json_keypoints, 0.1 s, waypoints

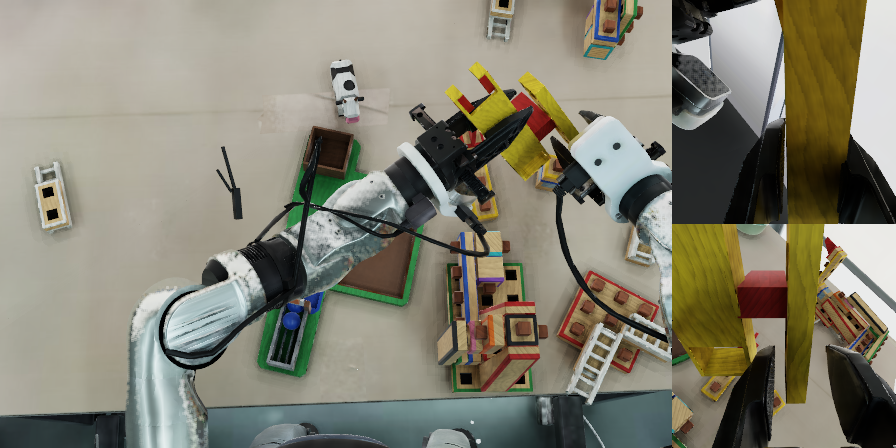R 388 -240 246, 82 36 -45, 55 -73 41, 33. L 380 -162 322, 55 -82 17, 83 50 -25, 21. Camera 78 5 928, 31 -1 -95, -2 -100 0
{"right": {"points": [289.6, -283.6, 299.6, 373.4, -221.0, 235.0, 402.3, -259.5, 256.9]}, "left": {"points": [314.3, -63.3, 301.8, 396.8, -151.5, 317.1, 363.1, -171.9, 327.2]}}

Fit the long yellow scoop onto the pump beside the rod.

{"right": {"points": [289.8, -284.4, 299.2, 382.4, -233.0, 241.8, 393.4, -247.5, 250.1]}, "left": {"points": [314.1, -63.0, 301.9, 388.8, -155.9, 319.7, 371.5, -166.4, 324.9]}}
